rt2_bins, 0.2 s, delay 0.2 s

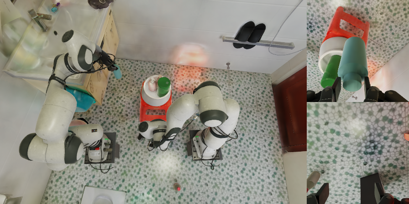R -4 -43 447, -10 -26 -96, 93 -37 0, 75. L 410 221 876, 17 -36 -92, 91 42 0, 41. Camera -183 -12 1727, 37 -1 -93, -3 -100 0

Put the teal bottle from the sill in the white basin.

0 118 124 123 127 128 128 41 128 123 122 127 128 127 250
